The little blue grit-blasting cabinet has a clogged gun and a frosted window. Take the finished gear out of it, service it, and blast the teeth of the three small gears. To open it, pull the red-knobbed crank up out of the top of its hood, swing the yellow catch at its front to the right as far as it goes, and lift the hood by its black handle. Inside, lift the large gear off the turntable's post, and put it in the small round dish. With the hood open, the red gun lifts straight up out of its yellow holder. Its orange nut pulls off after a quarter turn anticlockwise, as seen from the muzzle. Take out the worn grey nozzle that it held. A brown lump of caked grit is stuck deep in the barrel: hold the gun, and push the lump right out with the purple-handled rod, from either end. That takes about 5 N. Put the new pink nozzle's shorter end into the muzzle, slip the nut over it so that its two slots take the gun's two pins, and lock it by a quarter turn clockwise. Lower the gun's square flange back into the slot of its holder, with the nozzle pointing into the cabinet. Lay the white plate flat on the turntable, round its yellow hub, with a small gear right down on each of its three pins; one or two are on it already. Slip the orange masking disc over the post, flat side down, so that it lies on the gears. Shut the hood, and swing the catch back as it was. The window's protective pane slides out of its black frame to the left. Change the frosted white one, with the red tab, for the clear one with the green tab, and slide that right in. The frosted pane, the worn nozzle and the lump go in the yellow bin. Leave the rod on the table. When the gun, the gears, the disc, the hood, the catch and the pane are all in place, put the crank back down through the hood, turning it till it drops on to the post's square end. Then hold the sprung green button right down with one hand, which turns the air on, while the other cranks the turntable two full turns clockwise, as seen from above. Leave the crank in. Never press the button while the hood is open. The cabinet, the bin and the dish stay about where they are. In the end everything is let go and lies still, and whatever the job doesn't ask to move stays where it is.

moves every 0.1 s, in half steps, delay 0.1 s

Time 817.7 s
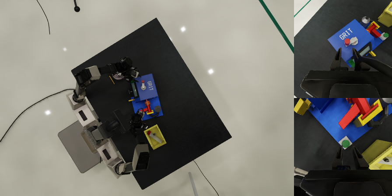C586 R483849231513595529591500458031 L485821304570563468457502410037

hold
hold
hold
R497508501500502500470 L511510493
R499514502500502500470 L519518488
R499518502500500500483 L520524487
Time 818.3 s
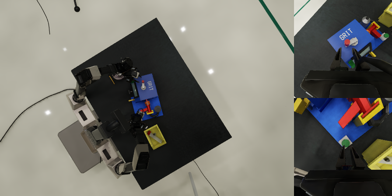C586 R482849230513595528590500457009 L486822304570564468458502409037

R500516500 L516522489
R503514499 L513518491497500501500
R503512499 L511516493
R503512499 L511514493
R502512501 L510514492
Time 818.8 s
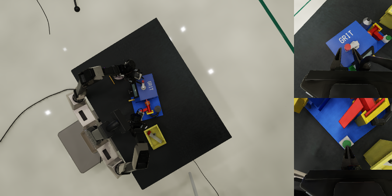C586 R482852230513595529590500457000 L490825302571563468458501409037

R503512499 L510514492
R503510499 L506510494
R503506499 L502506497
R503504502
R503502502
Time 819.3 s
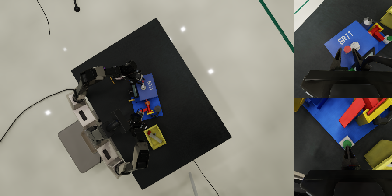C586 R482854230513595528590500457000 L492827301570563467457501410037

R504502500
hold
hold
hold
R500506500 L500502500499500502463
R500512500 L500502500499500502463
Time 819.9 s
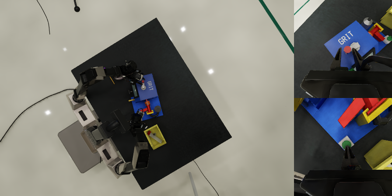C586 R482854230513595528590500457000 L492827301571563467457501410037

R500516500 L500502500500500500477
R499518497 L500502500500500500483
R499518497 L500500500500500500483
R498520496 L500500500500500500483
R499518494
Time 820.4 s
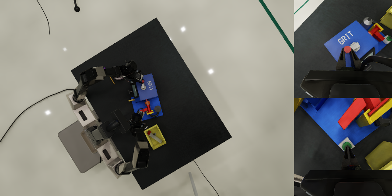C586 R482856231513595530590501457000 L492827301570563467457500410018

R499512494
R499510494
R497510493
R497510493
R497510493
R499510494
R499510494
R499510494
R499510494
R499510494
R499510494
R499510494
R499510494 L506500502
R499510494 L512500500
R499510494 L520502498
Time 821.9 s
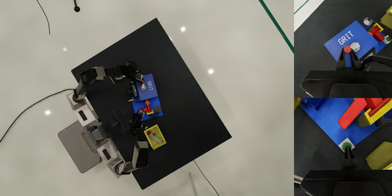C586 R482857231514594530590501457000 L493827300570563467457500410018

R499510494 L525502497
R499510494 L531502491
R499510494 L536504485
R499510494 L535502477
R499510494 L531502473
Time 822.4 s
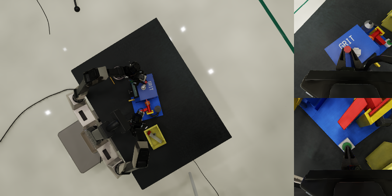C586 R482857231514594530590501457000 L498827299570563467458500409018

R499510494 L525504468
R499510494 L520504465
R499510494 L512502463
R497510493 L507502459
R499510494 L501500458
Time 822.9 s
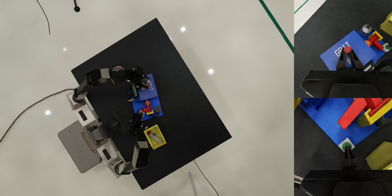C586 R482857231514594530590501457000 L502827292570564468458500409018

R499510494 L493500458
R499510494 L484500457
R499510494 L477500457
R499510494 L470500462
R499510494 L464500468
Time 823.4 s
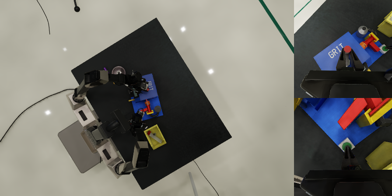C586 R482857231514594530590501457000 L501827285572563470459502409017

R499510494 L458500476
R499510494 L456500484
R499510494 L454502495
R499510494 L454502502
R499510494 L456502510
